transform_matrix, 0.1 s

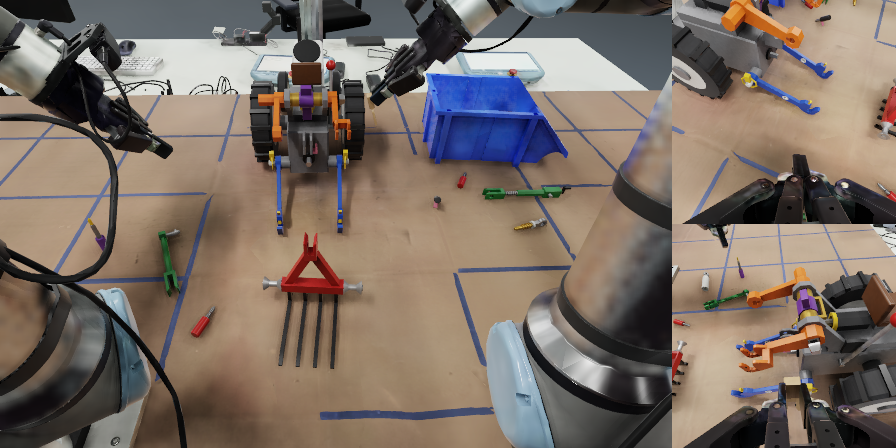R 528 -115 239, 2 68 -73, 100 -5 -3, 15. L 410 241 211, 21 -57 -79, -92 -38 3, 0. Camera -127 -1 562, 71 -5 -70, -5 -100 1
right matrix: 0.059 0.998 0.016 0.528 0.727 -0.053 0.684 -0.115 0.684 -0.029 -0.729 0.239; gripper: 0.015
left matrix: 0.322 -0.924 0.206 0.410 -0.727 -0.381 -0.571 0.241 0.606 0.034 -0.794 0.211; gripper: 0.000

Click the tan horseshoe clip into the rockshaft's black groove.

right matrix: -0.195 0.973 0.122 0.546 0.525 -0.001 0.851 -0.071 0.828 0.231 -0.511 0.277; gripper: 0.000
left matrix: 0.323 -0.924 0.206 0.410 -0.727 -0.381 -0.571 0.241 0.606 0.034 -0.795 0.210
